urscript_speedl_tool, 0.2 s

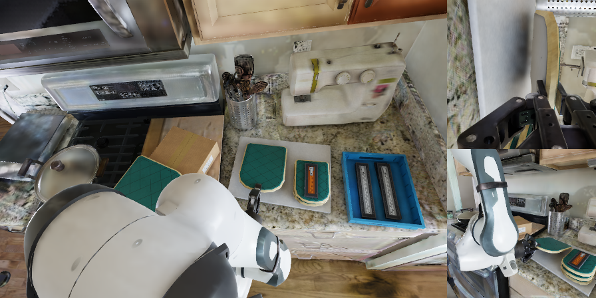R 2 770 326, 26 26 93, 6 -97 25, 15. Camera 847, -13 83 54, 99 15 0

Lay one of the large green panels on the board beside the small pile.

speedl(in_tool([-0.002, 0.002, 0.002, 0.00, 0.00, 0.00]), a=5)
rq_move(246)
